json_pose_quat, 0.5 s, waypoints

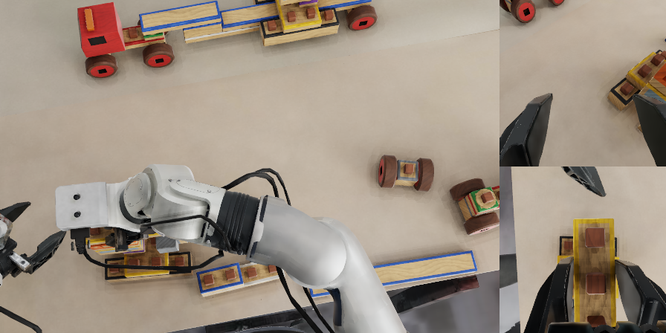R 259 178 157, -1 48 -88, 100 3 1, 31. L 287 281 120, 65 -56 -51, -65 -76 0, 62. Camera 70 17 929, 31 -3 -95, -10 -100 0
{"right": {"position": [0.259, 0.178, 0.157], "rotation": [0.175, -0.672, -0.698, -0.175], "gripper": 0.031}, "left": {"position": [0.287, 0.281, 0.120], "rotation": [0.172, 0.814, -0.303, 0.465], "gripper": 0.062}}

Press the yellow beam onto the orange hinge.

{"right": {"position": [0.261, 0.178, 0.155], "rotation": [0.172, -0.676, -0.695, -0.177], "gripper": 0.000}, "left": {"rotation": [0.173, 0.815, -0.300, 0.465]}}
